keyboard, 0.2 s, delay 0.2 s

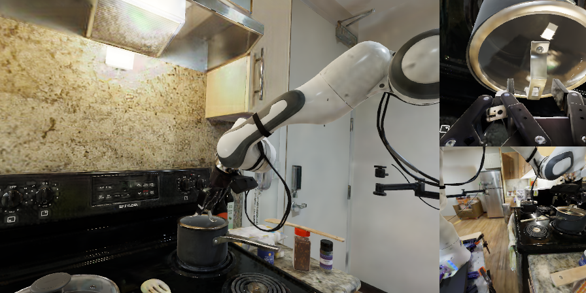R -45 216 773, -40 88 25, -53 0 -85, 51. Camera 439, 0 -1 100, 100 -4 0

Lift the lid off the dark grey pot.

> x44
